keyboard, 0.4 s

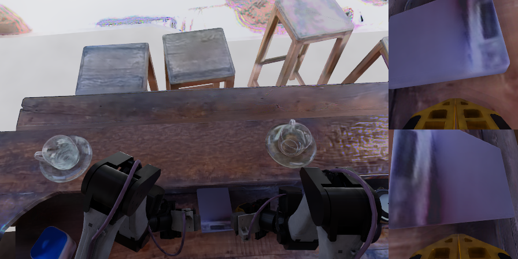R 133 935 241, -68 62 38, -4 -56 83, 0. L -13 942 226, 73 65 23, 6 28 -96, 0. Camera 956, 0 87 49, 100 0 0

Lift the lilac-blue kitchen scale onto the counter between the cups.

L> r1
